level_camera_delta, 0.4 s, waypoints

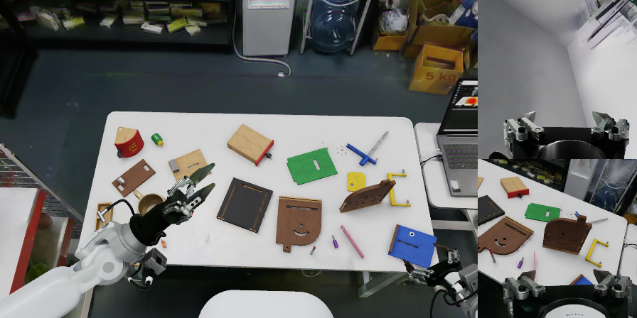R 453 1061 270, -16 72 68, 90 -17 40, 90. L -62 691 327, 77 -46 45, -7 64 76, 90. Camera 1338, -2 89 46, 100 2 0

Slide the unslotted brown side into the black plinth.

L586591418541529567500
